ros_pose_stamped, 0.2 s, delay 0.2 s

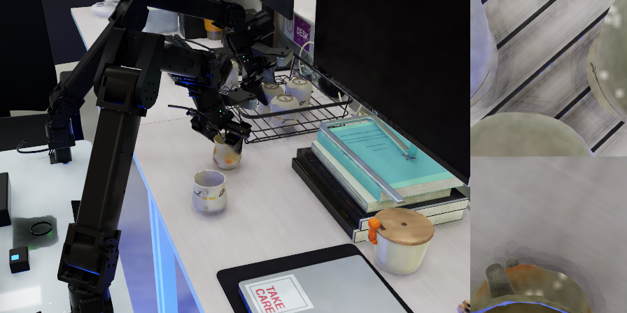R 352 52 51, 37 20 -91, 49 -87 1, 61. L 539 265 60, 37 -33 -87, -65 -76 1, 78. Camera -10 -1026 674, 29 82 -50, 94 -33 0
right_pose: {position: {x: 0.3518, y: 0.0522, z: 0.0513}, orientation: {x: -0.945, y: -0.246, z: -0.208, w: 0.050}}
right_gripper: {position: 0.0607}
left_pose: {position: {x: 0.5389, y: 0.2650, z: 0.0597}, orientation: {x: 0.906, y: -0.337, z: 0.239, w: 0.094}}
left_gripper: {position: 0.0778}

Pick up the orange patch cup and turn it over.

right_pose: {position: {x: 0.3521, y: 0.0533, z: 0.0578}, orientation: {x: -0.944, y: -0.249, z: -0.210, w: 0.054}}
right_gripper: {position: 0.0468}
left_pose: {position: {x: 0.5398, y: 0.2652, z: 0.0658}, orientation: {x: 0.906, y: -0.336, z: 0.242, w: 0.091}}
left_gripper: {position: 0.0769}
